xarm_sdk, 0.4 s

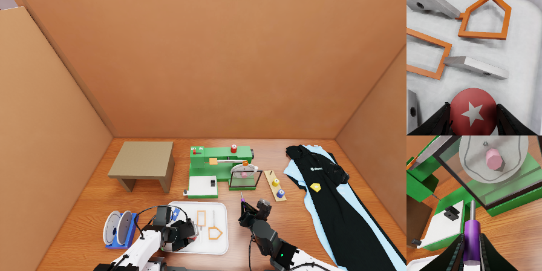R 248 -96 136, 92 26 -31, 4 -82 -58, 15. L 147 144 25, 16 -62 -77, -96 -26 1, 43. Camera -41 52 863, 70 5 -71, 3 -100 -3
right.set_servo_cartesian([248.1, -95.9, 136.4, -117.9, -49.3, -52.6])
right.set_gripper_position(139)
left.set_servo_cartesian([147.3, 143.7, 24.7, 179.3, -39.5, -74.4])
left.set_gripper_position(398)

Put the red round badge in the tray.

right.set_servo_cartesian([248.1, -95.8, 136.5, -117.9, -49.4, -52.5])
right.set_gripper_position(0)
left.set_servo_cartesian([143.7, 144.0, 17.6, 179.1, -39.7, -74.4])
left.set_gripper_position(293)
